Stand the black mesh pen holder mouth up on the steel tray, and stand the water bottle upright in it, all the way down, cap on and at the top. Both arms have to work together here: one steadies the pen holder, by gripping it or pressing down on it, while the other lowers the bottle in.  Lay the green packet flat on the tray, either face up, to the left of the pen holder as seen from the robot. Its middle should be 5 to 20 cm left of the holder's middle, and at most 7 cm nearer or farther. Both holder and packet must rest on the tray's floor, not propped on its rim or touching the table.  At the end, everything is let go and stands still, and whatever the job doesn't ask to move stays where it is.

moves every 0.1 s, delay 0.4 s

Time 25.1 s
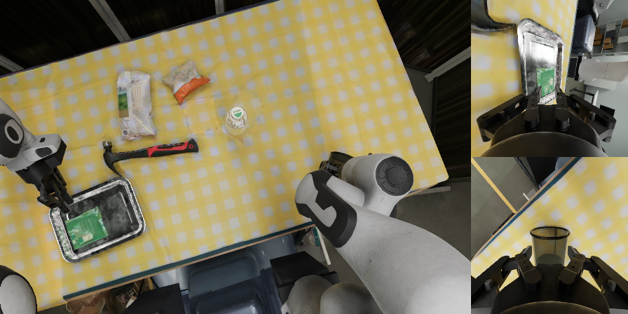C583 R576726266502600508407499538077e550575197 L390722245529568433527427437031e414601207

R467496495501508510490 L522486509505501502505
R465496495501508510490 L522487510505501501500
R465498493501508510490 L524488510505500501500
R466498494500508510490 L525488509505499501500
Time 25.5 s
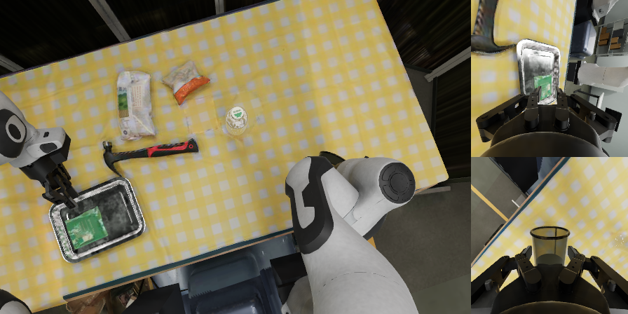C583 R562719264489599511414485548077e535576184 L399714249527574438529433432036e419594201

R467498495500508510490 L525490511505500502500
R466497495500507510490 L526491511505500502500
R466498494500507510490 L526492511505500502506
R466498494499508510490 L525493510505500501506
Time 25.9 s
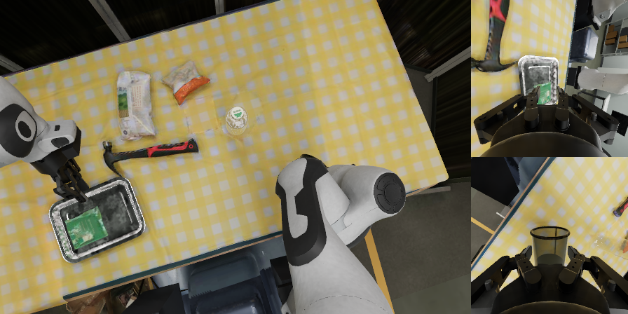C583 R547718262476596513423473558077e533576178 L408708254525579443530438427037e423590197

R466498495499508510490 L524493510505500501506
R467498495499507510490 L525493511505500502500
R466498495498507510490 L526493511505501502500
R465498494498507511490 L526492511505501501500
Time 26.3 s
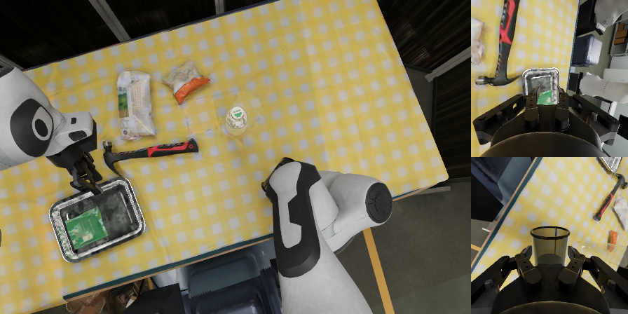C583 R533717260464592516435463567077e532577174 L419704259522583449531444423043e427587194

R465499494498507511490 L525492511505500501500
R466499495498507510490 L524493511505500502500
R466499495497507510490 L526493510505500502509
R464498496497506511490 L527493511505500501509
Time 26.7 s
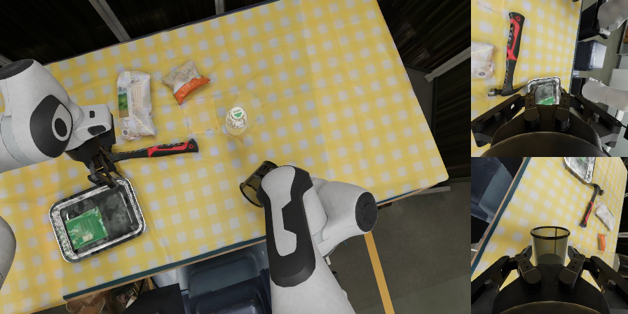C583 R520717258453587517447457573077e533577172 L428702264520586453531450419045e430585191

R465498495497506511490e511496513 L525492511505500501511
R466499496497506510490 L523492511505500502500
R466499496497506510490 L525492511505500502500
R466498496496506511490 L525492511505500502500
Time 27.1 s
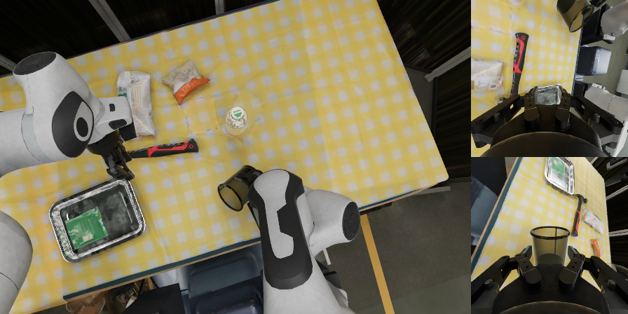C583 R504716255441578519464453580077e535576174 L440698269517590460532457415054e434583189

R466498495496505511490 L524493511505501502500
R466499495496505510490 L524492512505501502500
R465499496496505510490 L525492512504500502500
R466499495496505511490 L524492512504500502500
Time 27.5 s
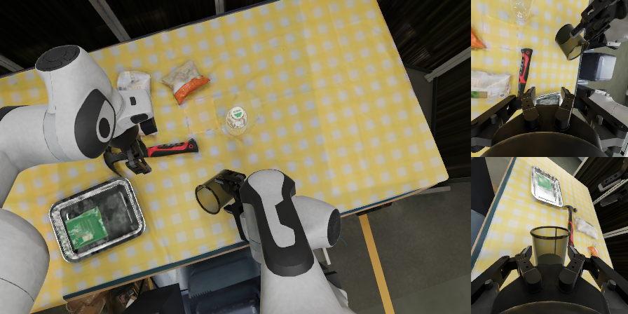C583 R490715253431569521479453586077e539575180 L451695274514593467532464413058e437582188

R466498496495505511490 L523493512505501502500
R467498496495504511490 L524494512505501502500
R466498496495504510490 L525493512505500502500
R466499496495504511490 L525493513504500502500
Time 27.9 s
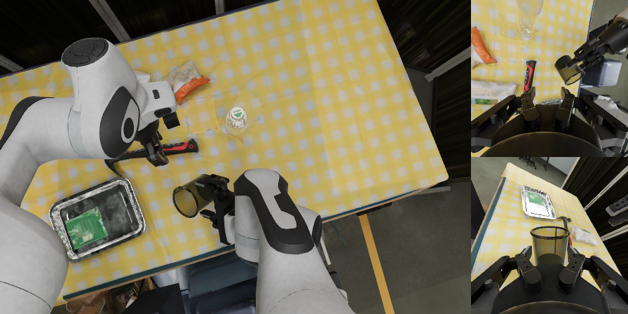C583 R477715250423561521490456589077e542575189 L460691279512595472532470410058e439582187

R466500495495504511490 L524493513504500501500
R466500497495503511490e505517538 L524493512504501502500
R467500496495503510490e500518534 L524493512505501502500
R465498495494503510490 L525493512505500502500
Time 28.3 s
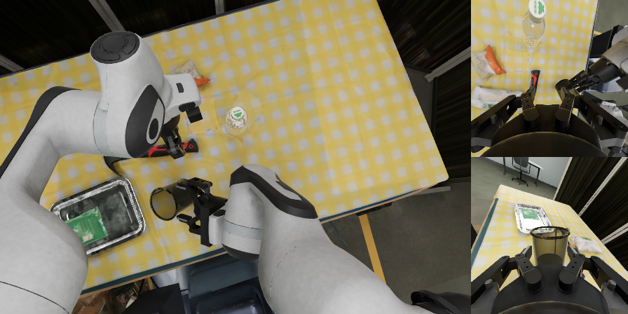C583 R463714248416549522502464593077e548578205 L470688284509597479532477408058e442583188

R466499496494503510490 L525494513505500502500
R467501497494502511490 L523493513505501502500
R467503497494502511490 L525493513505501502500
R466504496494502510490 L525494513504500502500
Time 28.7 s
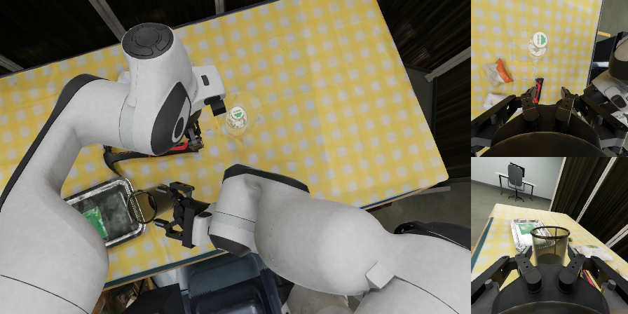C583 R449713245410537522512473596077e550585221 L481685289506599485532484407058e445584189

R480503498497501506490 L514498508
R483505498497500505490 L513499507502500501500
R484505499496501506490 L512498507503500501500
R478507497496500507490 L517497509503501501500
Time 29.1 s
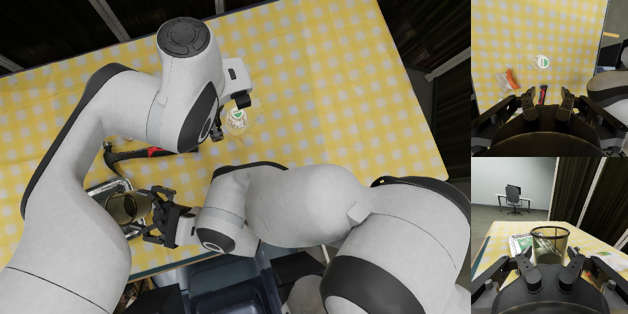C583 R433713243405523522519487597077e549596235 L493681295503600493531492405058e448585191

R487507498498500504490 L511500504
R493505501499500503490 L506502504501500501500
R494505501498500503490 L505501504
R491507498498500504490 L509501504502500501500
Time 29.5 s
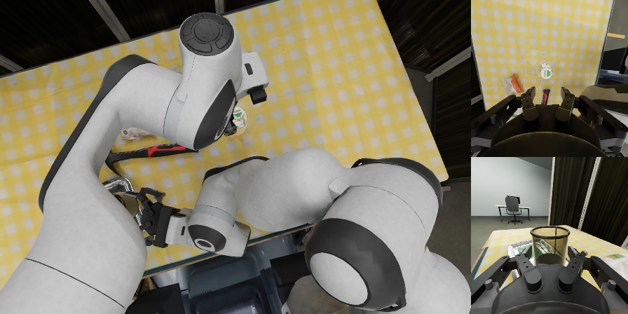C583 R426716241404516522521493598077e547604242 L499680298502600496531496405058e450587193

R492507499498500503490 L508502503
R494505500499500503490 L506502503502500501500
R494504500499500502490 L505501504
R493505500498500503490 L506502503
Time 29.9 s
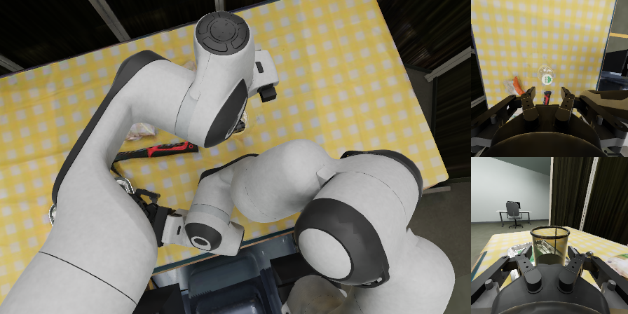C583 R423717241403513521521496598077e545610246 L501681299501600497531497405058e452588194

R494505499 L506502503501500500500
R496503500 L503501502
Re501505503
Re502503502
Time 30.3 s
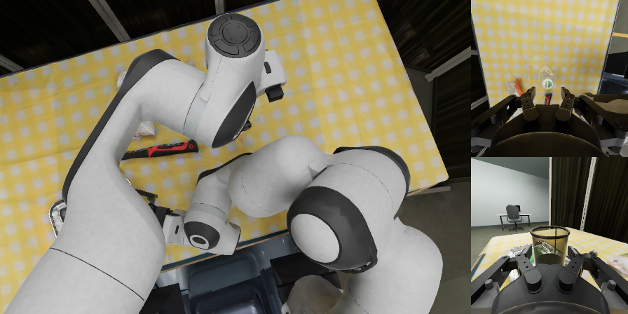C583 R421720241403510521521500598077e544615249 L504682300500600499531499405058e453589195

hold
hold
hold
hold
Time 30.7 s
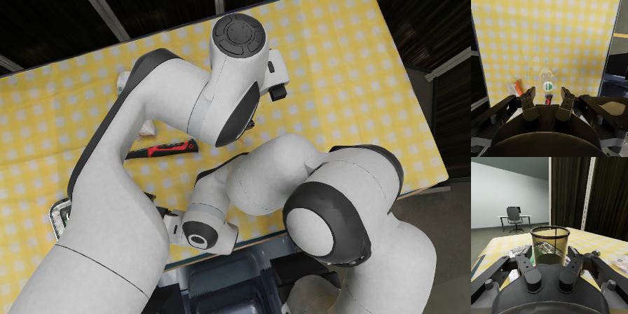C583 R420720241403509521521500598077e543617250 L504682301500600500531500405058e454590196

hold
R500506500 L499508500
R500511500 L499514500
R500513500 L500517500
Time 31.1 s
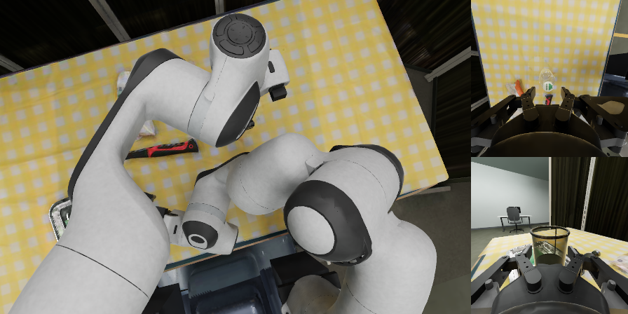C583 R420720241403509521521500598077e543618251 L504682301500600500531500405058e454590196

R499510500 L501513501
R499505499 L500507501
R499505500 L500506501500500500494
R499505500 L500507501500500500494
R499506500 L501508501
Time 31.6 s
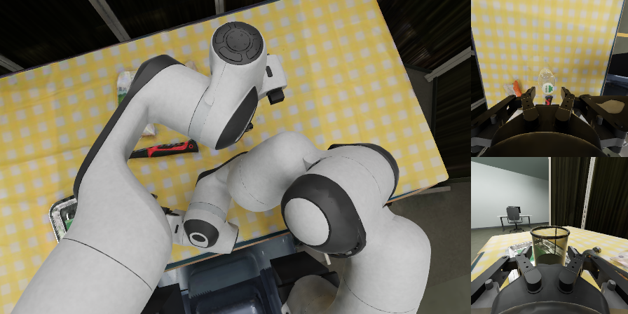C583 R420724241403509521521500598077e543621252 L504687301500600500531500405058e454591197

R500506500 L500508501
R500504500 L500505501500500500484
L500503500500500500484
L500502500500501500461
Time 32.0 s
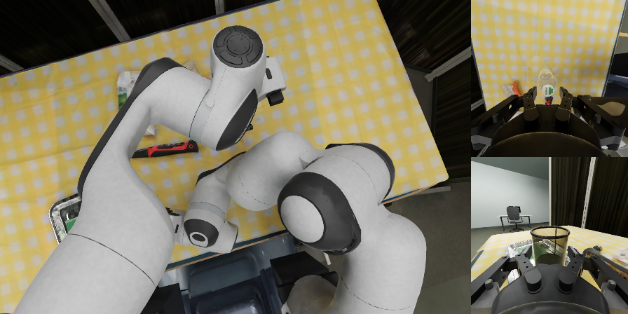C583 R419726241403509521521500598077e542623253 L504690301500600500531500405052e454591198

L500502500500500500470
L500501501500500500477
L500501500500500500481
L500501500500500500481
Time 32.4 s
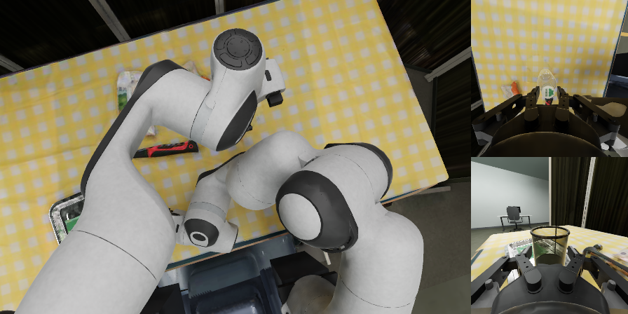C583 R419727241403509521521500598077e542624253 L504691301500600500531500405033e454592198

L500501500500500500481
L499488499500499500490
L497474498500497500490
L489466492500492500490
L482466487500488500490
L476478482500486500490
L476483482500486500490
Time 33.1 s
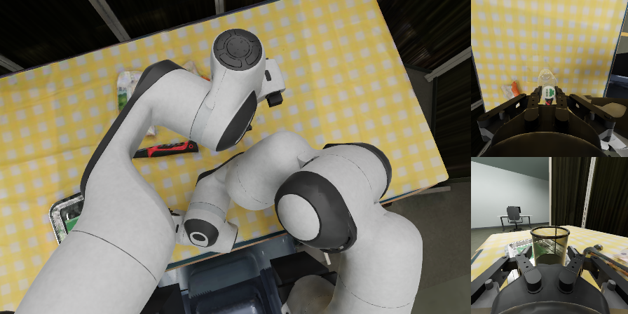C583 R419727241403509521521500598077e541623253 L504689301500600500533500405029e454590196

L476484481500487500490
L476485481500487499490
L474488480500486499490
L473490480501486500490
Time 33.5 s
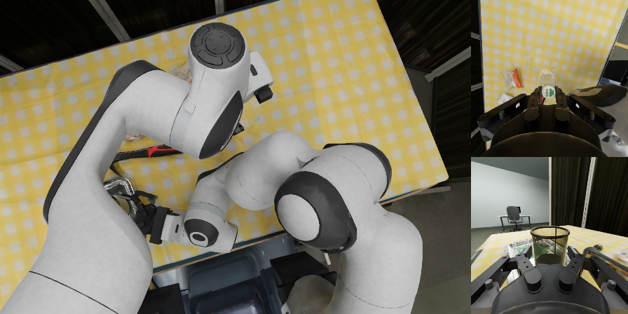C583 R419727241403509521521500598077e541623253 L496679296499600500548500412029e451585189

L474490480501487500490
L474490480501487500490
L473490481501486499490
L473491481500486499490
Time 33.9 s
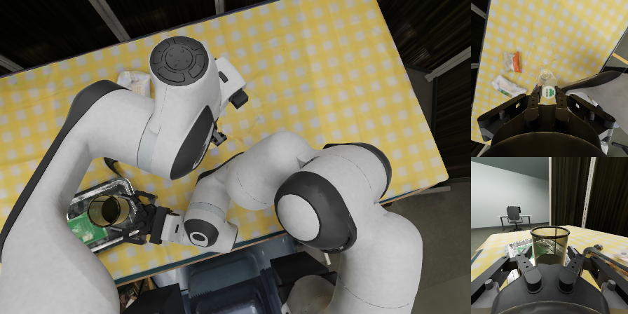C583 R419727241403509521521500598077e541623253 L483674287499600499567500426029e446579178

L474491480500487500490
L475491481500487500490
L474490481501486500490
L473490480501486500490
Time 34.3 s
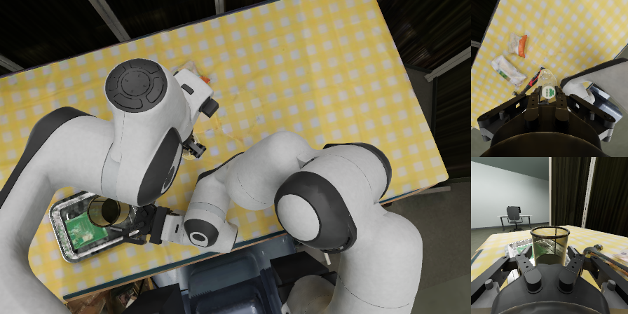C583 R419727241403509521521500598077e541623253 L473672280500600500579500439029e442575169

L473490480500487500490
L474490480500487500490
L473490481500487500490
L473490480501487500490
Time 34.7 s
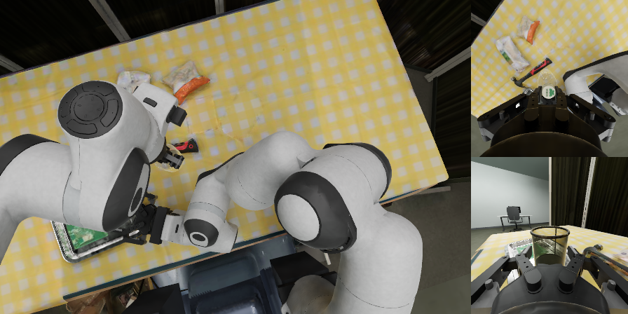C583 R419727241403509521521500598077e541623253 L462669272500600500590500457029e438573159

L473490479500486501490
L473490480500486501490
L473490481500487500490
L473491481501487500490
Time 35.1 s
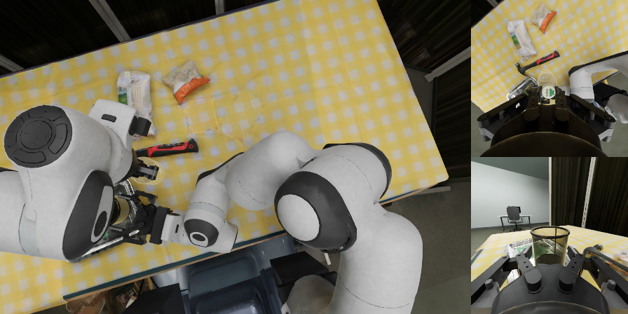C583 R419727241403509521521500598077e541623253 L451666264500600500597500475029e436573149

L473491480501486500490
L474491480500486501490
L485493489500493500490
L486495490500494500490
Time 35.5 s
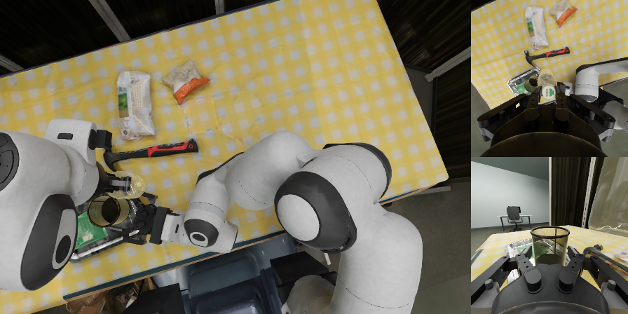C583 R419727241403509521521500598077e541623253 L439663256500600499600500496029e434573139

L487496490500492500490
L482495487500491500490
L489494492501495500490
L494497495501497501490
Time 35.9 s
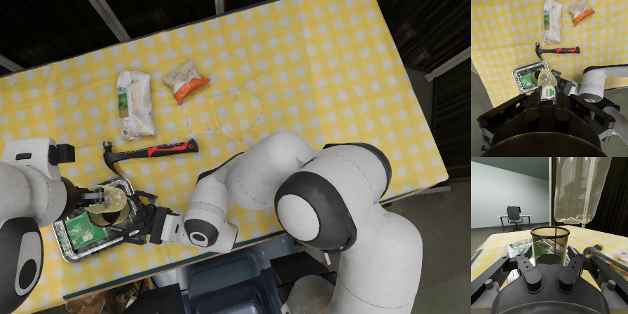C583 R419727241403509521521500598077e541623253 L430661249500600500599500512029e435575131

L494500495500496501490
L491501494500495500490
L492499496501496500490
L494498496501497500490
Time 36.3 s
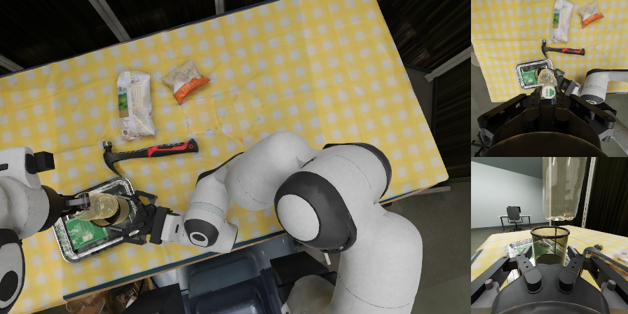C583 R419727241403509521521500598077e541623253 L425661245500600500598500522029e435575127

L496498496501497500490
L494499496500497500490
L494499497500497500490
L497498498
